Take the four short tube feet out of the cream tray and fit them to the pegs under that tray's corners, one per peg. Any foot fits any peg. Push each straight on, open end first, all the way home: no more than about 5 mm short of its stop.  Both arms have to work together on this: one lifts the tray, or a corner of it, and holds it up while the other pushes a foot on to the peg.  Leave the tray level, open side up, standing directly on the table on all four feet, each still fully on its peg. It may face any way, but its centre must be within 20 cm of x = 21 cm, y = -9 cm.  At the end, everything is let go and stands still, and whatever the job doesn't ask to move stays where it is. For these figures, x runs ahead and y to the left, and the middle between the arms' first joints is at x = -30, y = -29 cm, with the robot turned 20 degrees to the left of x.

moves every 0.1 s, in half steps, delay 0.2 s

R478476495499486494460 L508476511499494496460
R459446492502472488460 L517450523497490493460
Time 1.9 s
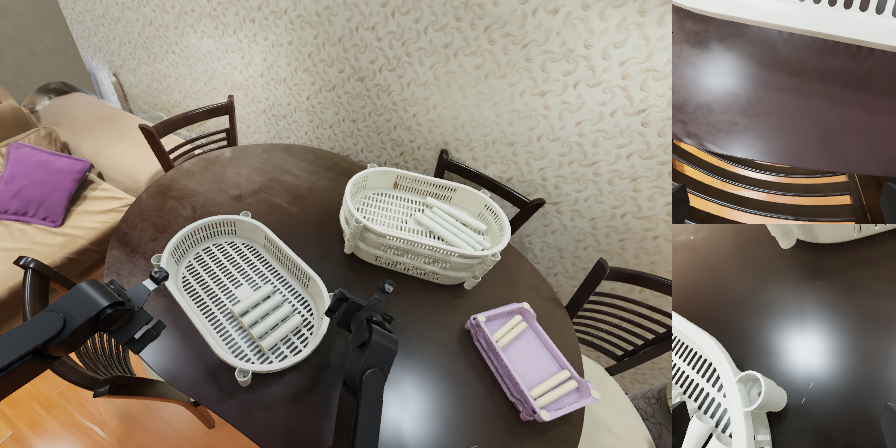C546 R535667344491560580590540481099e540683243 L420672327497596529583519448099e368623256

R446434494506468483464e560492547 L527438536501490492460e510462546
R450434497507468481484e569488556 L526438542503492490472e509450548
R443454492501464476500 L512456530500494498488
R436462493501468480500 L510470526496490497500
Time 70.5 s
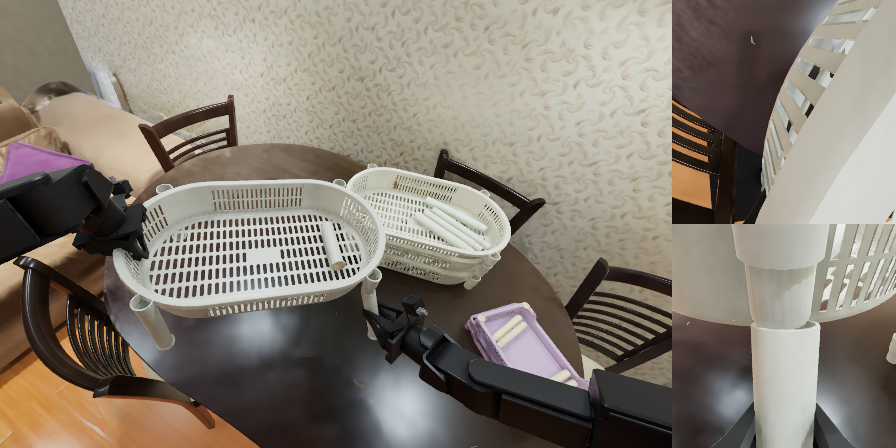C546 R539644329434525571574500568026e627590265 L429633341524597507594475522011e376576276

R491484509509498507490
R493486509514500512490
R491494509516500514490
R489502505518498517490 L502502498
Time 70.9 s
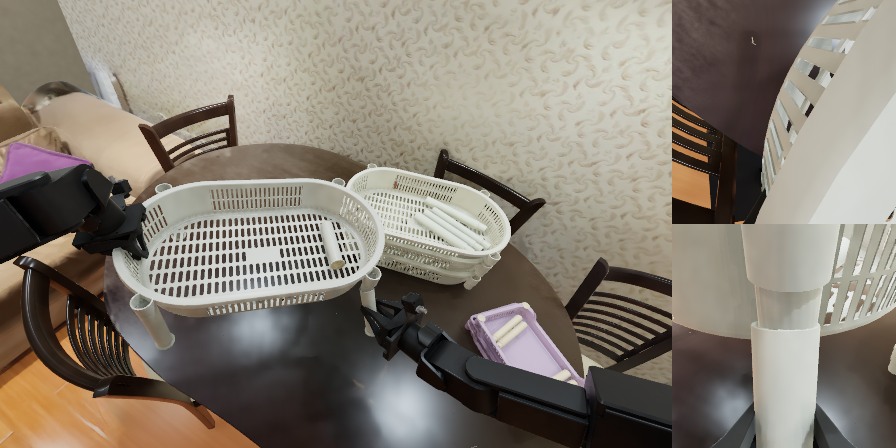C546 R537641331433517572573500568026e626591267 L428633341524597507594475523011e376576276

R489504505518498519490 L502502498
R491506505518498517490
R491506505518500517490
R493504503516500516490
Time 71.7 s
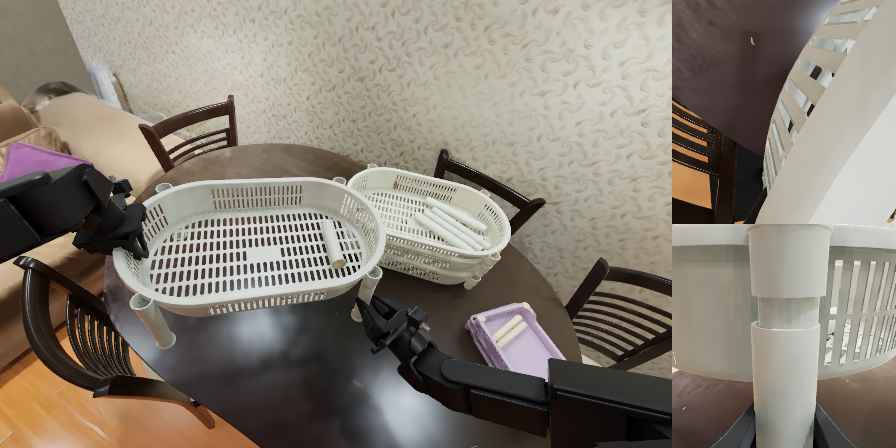C546 R534639333433483572573500568026e622598275 L428633341524597506594475523010e377576276

R502482498 L496502499498502512490
R500478498 L492508497495502518490
R502474498 L496506499498502516490
R500474498502500500490 L500504500499502508491e515474506
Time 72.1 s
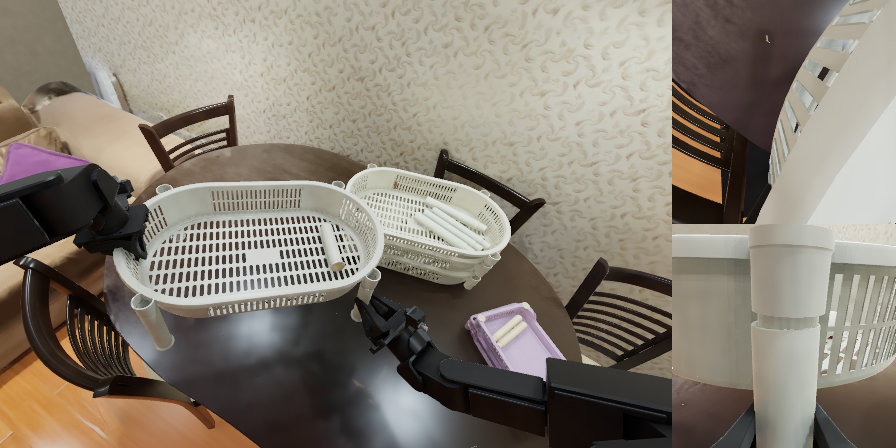C546 R534640334433484572573500568026e622599275 L427633341516599504596484524010e379574277

R501470496 L502504500e512478504
R501466496 L500502500499502506491
R500466498506498503490 L504502501
R500468500506498503490 L502506500
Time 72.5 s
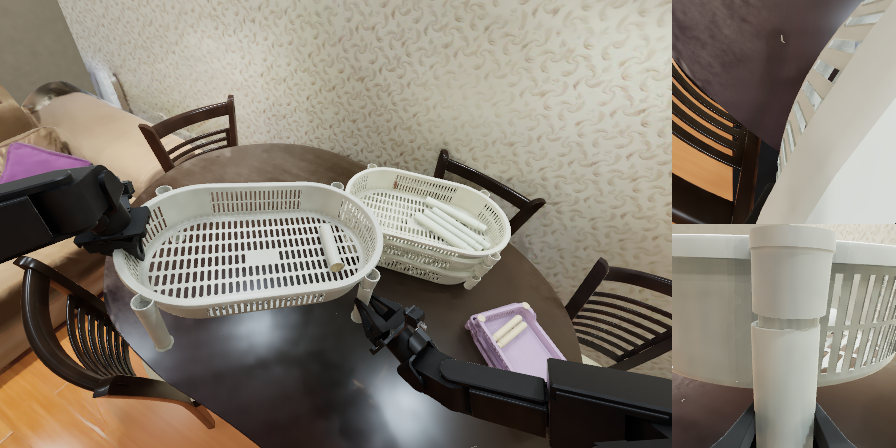C546 R534640334433486573574500568026e622598275 L426633341511599503596488524010e381570278

R500466500505500505490 L502506500
R498466500505500505490 L500506500
R498466500507498505490 L500506498
R496470499506498503490 L501506496
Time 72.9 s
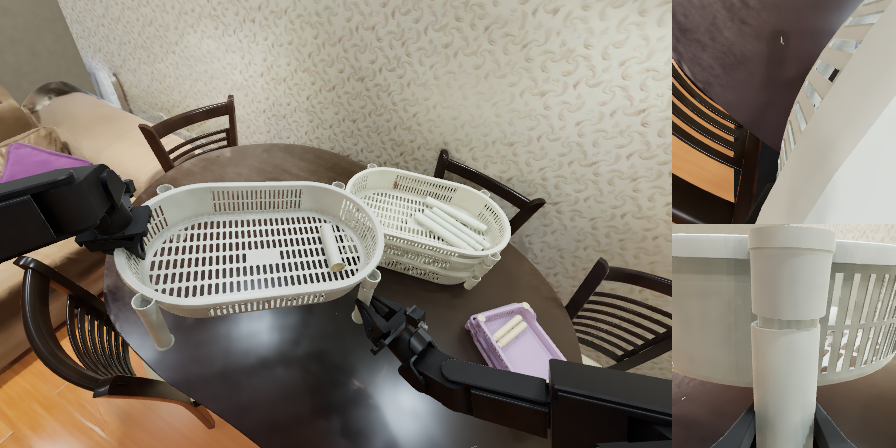C546 R535640334433487573574500568026e622598274 L427633341510599503597489524010e381569279

R498480500 L501508496
R498488498e503504492 L501506496
R498490500 L500504498
R499500496 L501502496
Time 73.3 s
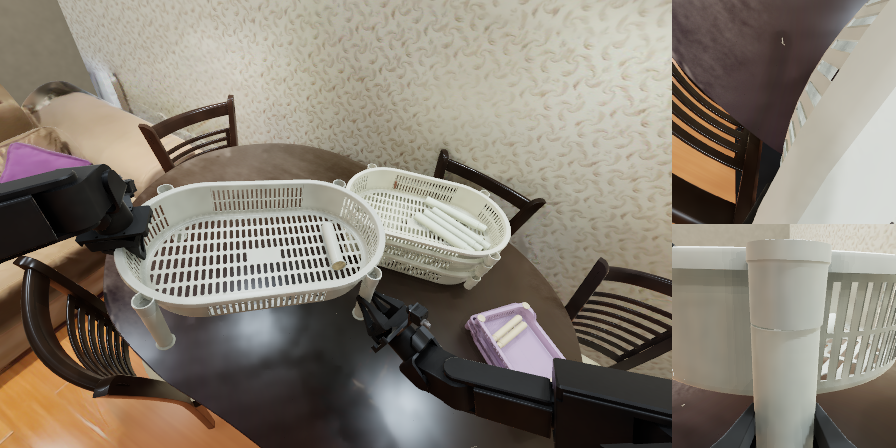C546 R535636334433485573574500568026e623597274 L427633341510599504597490524011e382569279

R499508496 L503502496
R499508496
R499508496
R498506498
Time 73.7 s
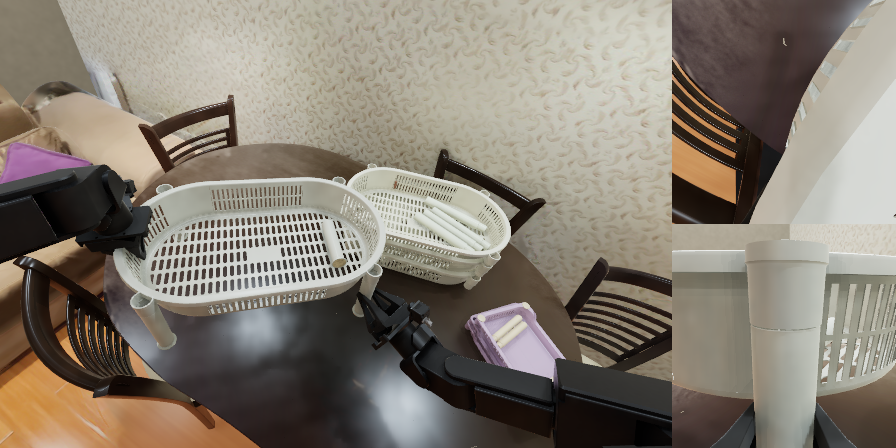C546 R534636334433484572573500568026e623597273 L426634341509600503597490524012e382569279

hold
hold
hold
hold
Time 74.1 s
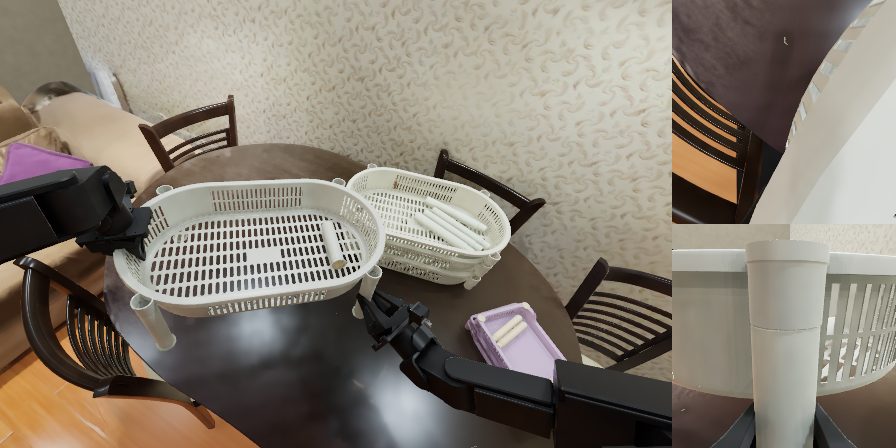C546 R534636334433484572573500568026e623597273 L426634341509600503597491524012e381570279

R500500500502500502490 L506496501501500492490
R500502500 L508494501504500484490
R500506502 L508492501505500480490
R498508502 L506496499503500480490
R500512502 L508492499501498478491
R500516502 L510482501503498476491
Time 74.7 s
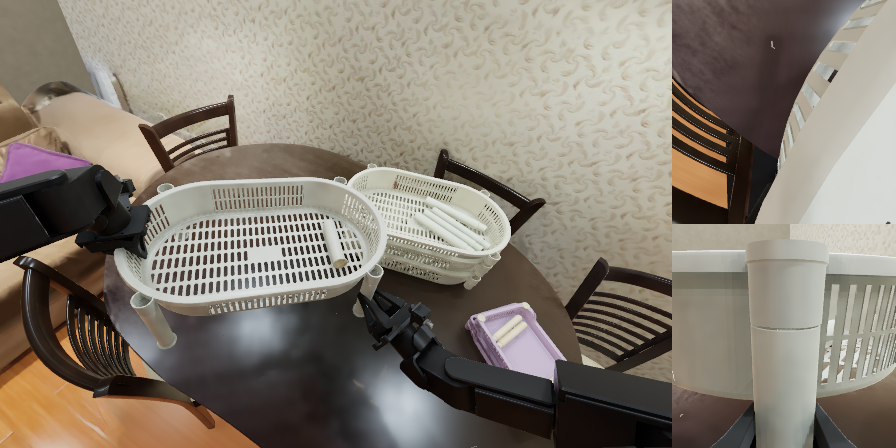C546 R535635334433482572573499568026e623597273 L427634342515599506596484523010e380571278

R500518502496500499519 L507482505505500482491e480530487
R500520502496500499519 L503484505504500488491e487524492
R502518500496502497517 L502486502501498492490
R510514497 L491486505501496496490
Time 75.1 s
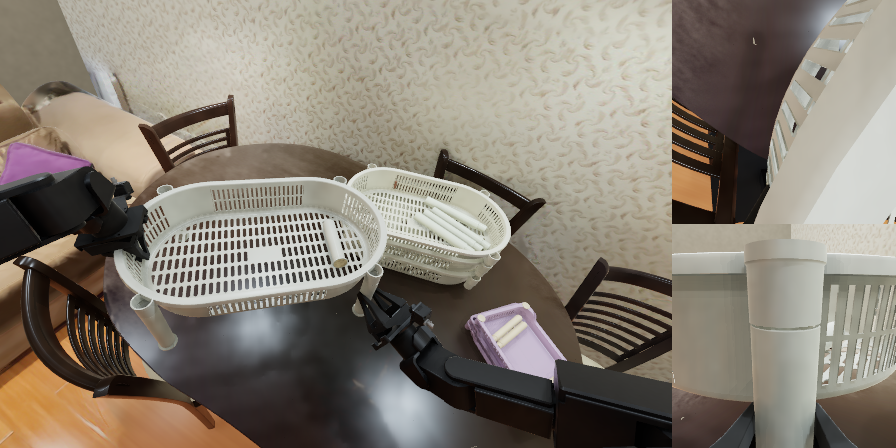C546 R534634333433481571573500569034e623598273 L429634341524597507594475522010e377575276

R531510478 L487486508503494496490
R550508459 L486486510503494496490
R557494452483510490500 L487486508503496496490
R551480457471516480500 L489492507
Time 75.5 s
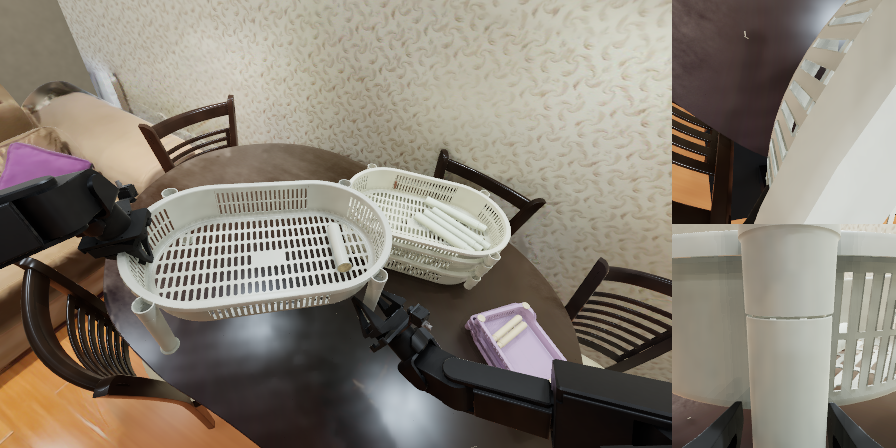C546 R535634330432480570572500570043e624596270 L431634340526596506594473521010e377577276

R525452465470516482500 L487494506
R511430479476516484500 L489496507
R500424488478514487494 L493498503500500500490
R499424490476514484494
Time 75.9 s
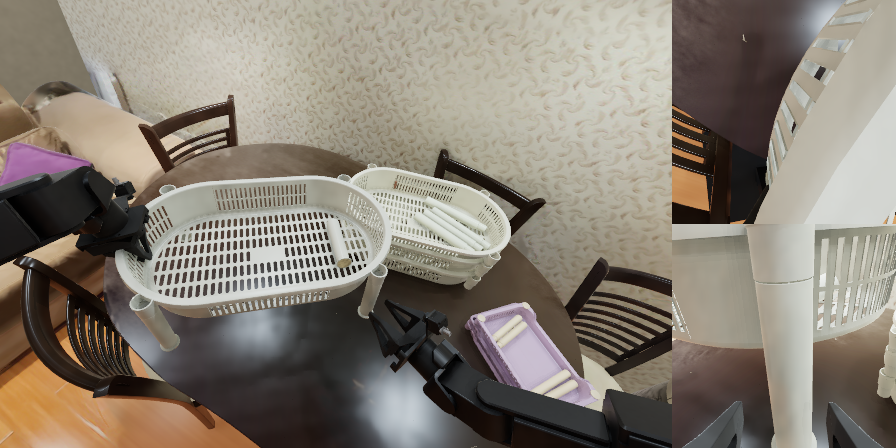C546 R541632324439510578579504561043e629588258 L429633341527596507594472522010e376577276

R496424497478514485500 L500500502
R494422501480514485500 L498500502500502500490
R482428510478514485500 L500500502500504502490
R466426515480510487500 L498502502
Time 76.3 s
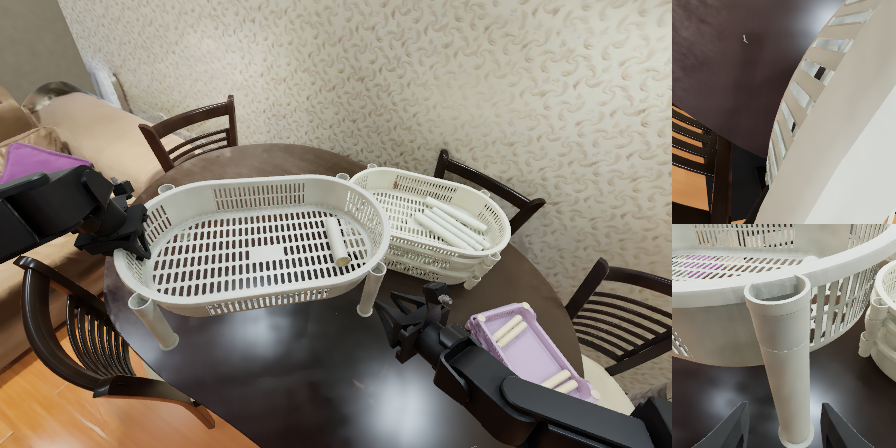C546 R542622323452537580587506549037e629584257 L429633341527596506594472521010e376577275

R451436533481508489500 L499502504502506502490
R455448550479512489500e440486623 L502504502500508500490
R466468542487506492500e456492583
R474482557492510497500 L500504502500504502490
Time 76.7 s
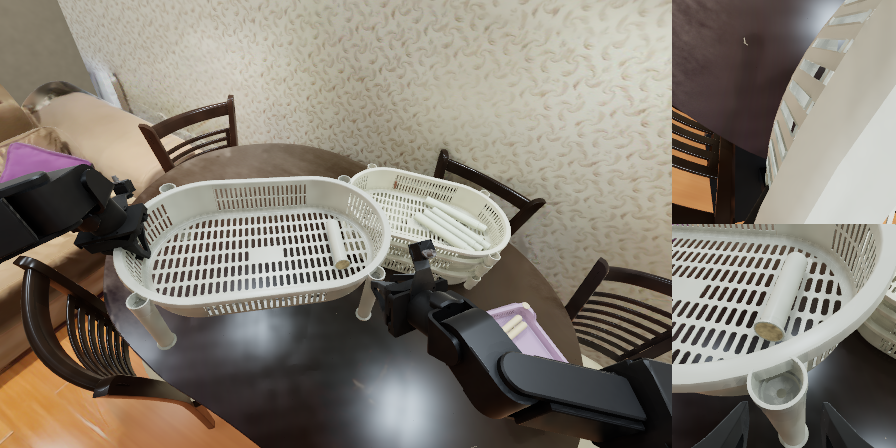C546 R536614326463556574591505542037e624583269 L429633342527596506594472518010e376577275

R485502565485518492500 L507504497500508502490
R469508574483514490500 L509504495498508502490
R472514569476514486500 L508502499500506502490
R486518567470522484500 L508502501500508502490
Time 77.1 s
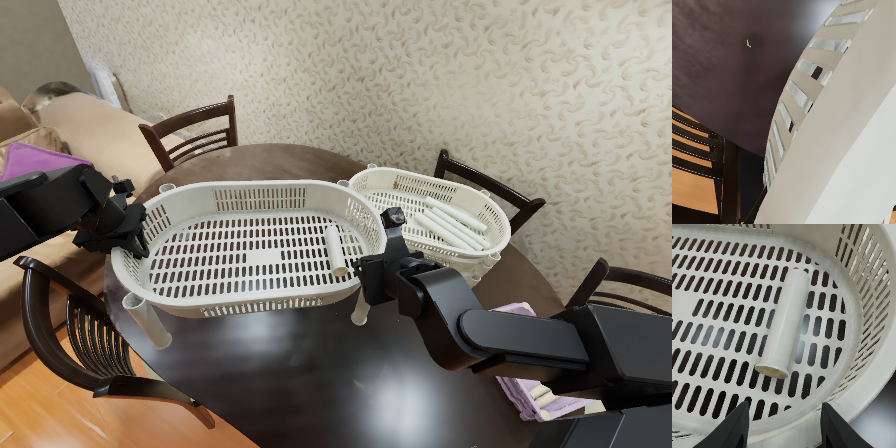C546 R529613334470565569593504537037e613580286 L428633342527596505595473517010e376577275

R485512561470522484500 L506502501500506500490
R485510550470520484500
R494508546470520484500 L498502502500502502490
R496504542468520483500
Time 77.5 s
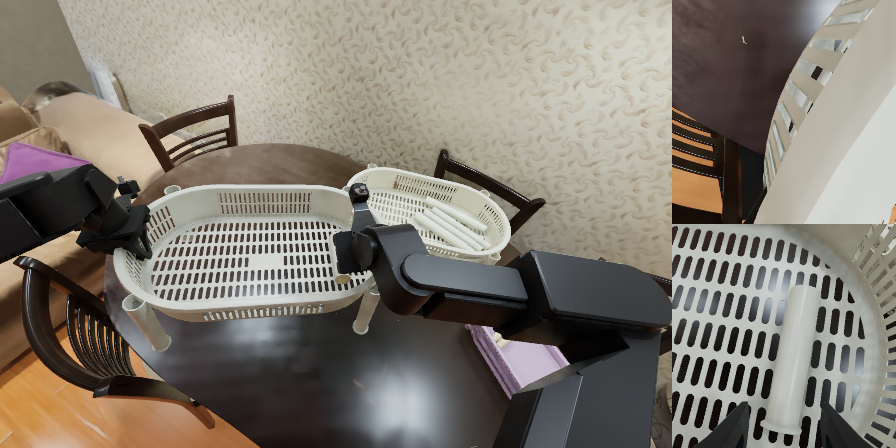C546 R522618344486583553596500527037e598572300 L429634342527596504595473514010e377576276

R499504538468520481500 L500502502500504500490
R499500536472520484500
R504498529485516490500 L497500504
R509500525491512493500 L497502504
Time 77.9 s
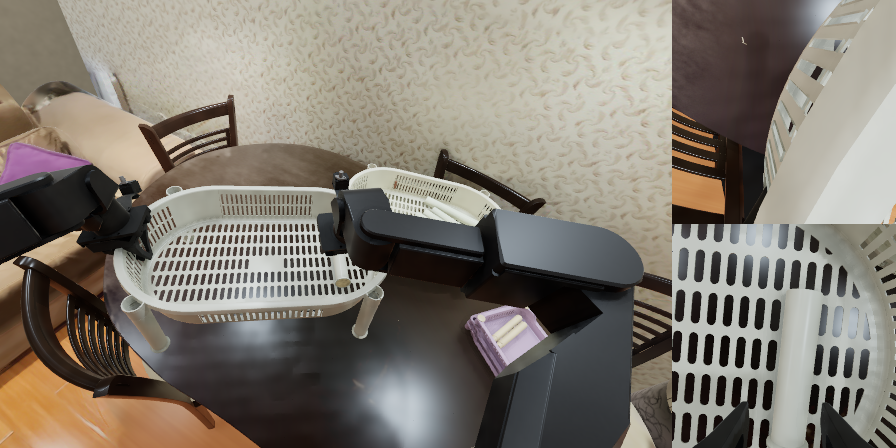C546 R520620347499594535598494519037e587565305 L430634342526596504596473512010e377576276

R512506516489510492500
R508508517489512492500e470466500 Le504492503
R506506515491510495500e468462499 Le504490503
R511498522493510491500 L498498500500502502490
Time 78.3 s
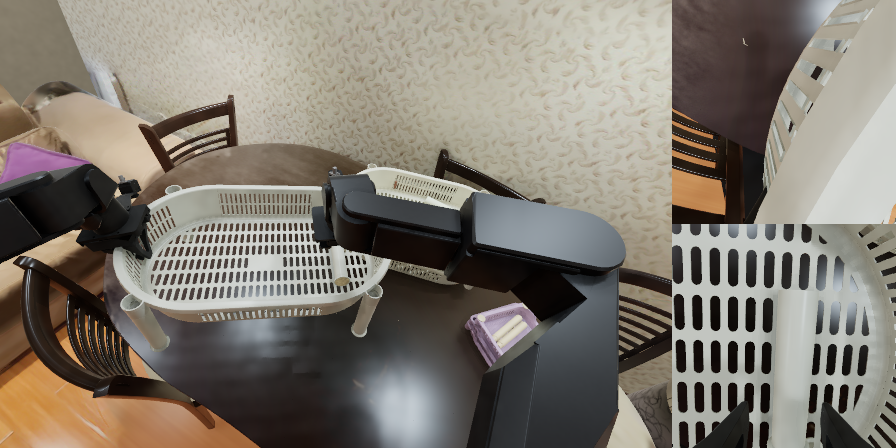C546 R519622349505597524598491515037e581562307 L429634342527596504596473512010e377576276

R512500518493510495500
R510500516498508498500
R509496509500506498500
R509498507e497488495
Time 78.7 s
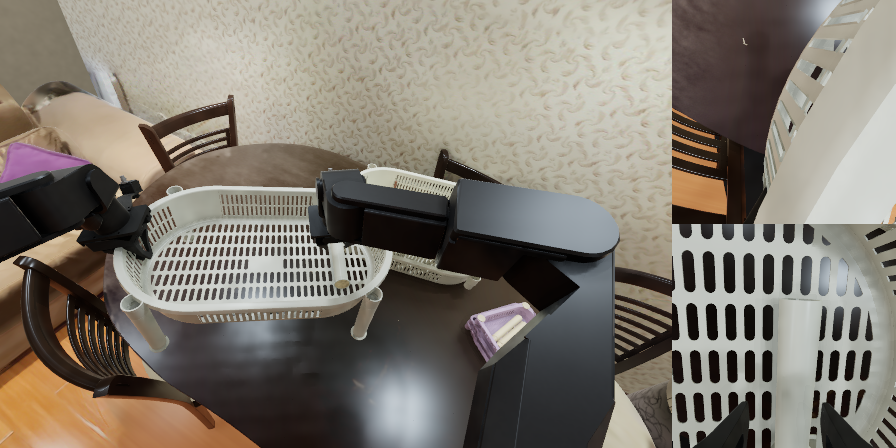C546 R519624351510598519598488513037e576558308 L429634342526596504596474511010e377575276

R509498507
R511492510
R507492507
R506498503
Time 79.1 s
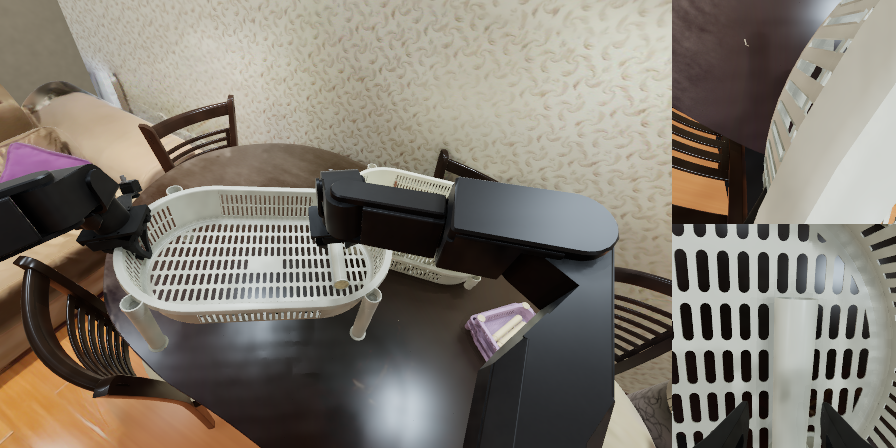C546 R520624351510598518599487512037e575557308 L429634342526597504596474511010e377575276

R504500503
hold
hold
hold
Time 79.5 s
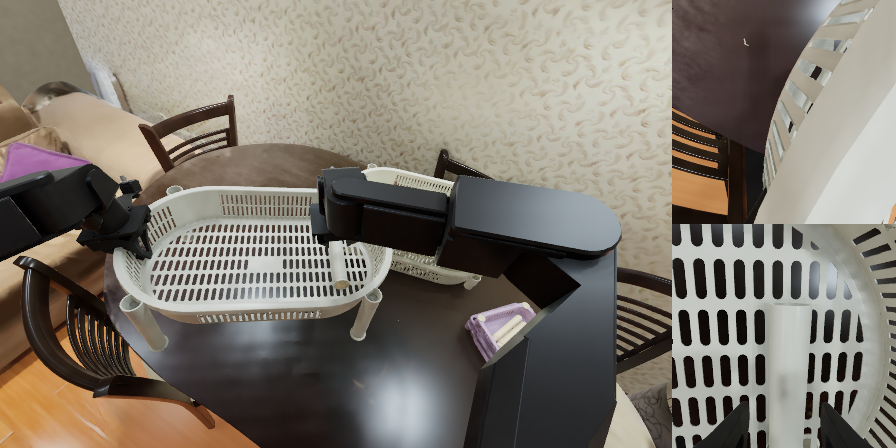C546 R520624352511598518599487511037e575557308 L429634342526597504596474511010e377575276

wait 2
R506522501500502500500
R510538503498504498500
R510550499494504497500
R510554499494502497500
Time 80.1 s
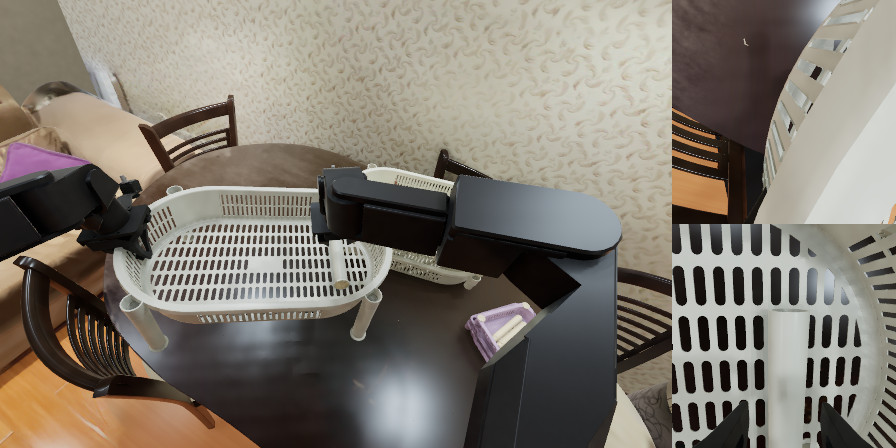C546 R520624353511597520599487510037e575558308 L429634342526597504596474511010e377575276

R506546499
R506536499
R506532499
R506530501
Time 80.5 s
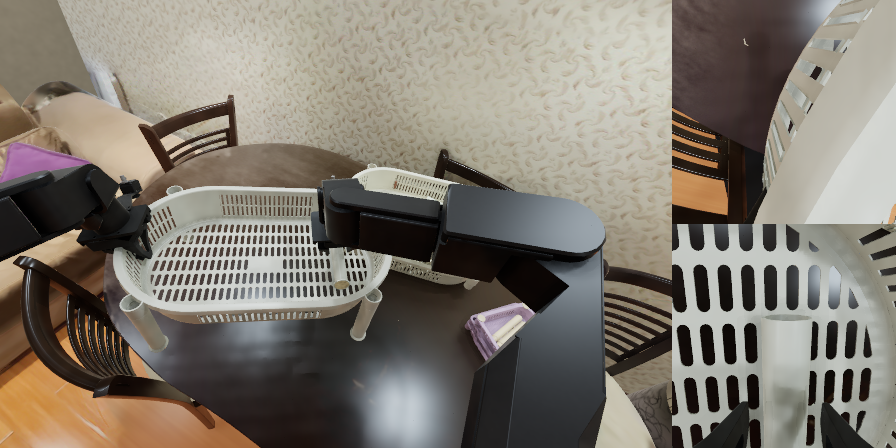C546 R521630353512598518599486509037e575561310 L429634342526597504596474511010e377575276

R506526501
R506526501e499508504
R506526501e499508504
R508524497
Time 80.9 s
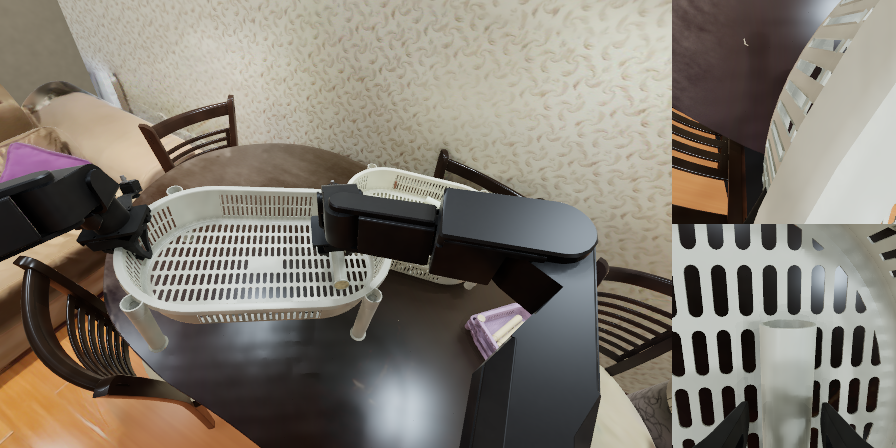C546 R521634354512597519599486509037e575562310 L429634342526597504596474511010e377575276

R504516501
R502516498
R503516496
R505516497
